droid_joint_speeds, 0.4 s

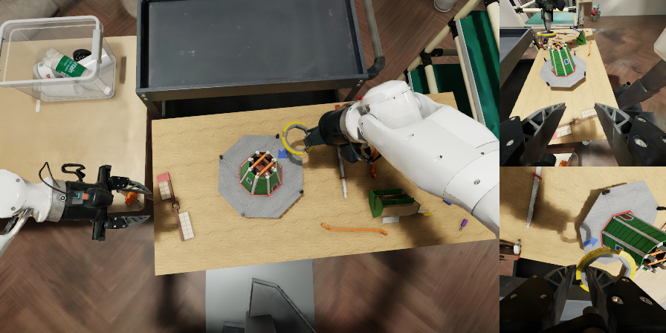R joints 25 -63 -57 -73 -51 -37 -14, 558 -140 180, 23 32 -92, -46 87 19, 14. L joints -31 -19 51 -88 -56 -9 -69, 388 252 224, -2 -70 -71, -100 2 0, 45. Camera 308 22 861, 24 -1 -97, -4 -100 0

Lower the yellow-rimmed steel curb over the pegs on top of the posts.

[0.25, -0.11, 0.07, -0.26, -0.08, -0.09, 0.03, 1.00, 0.00, 0.00, 0.00, 0.00, 0.00, 0.00, 0.00, 0.40]
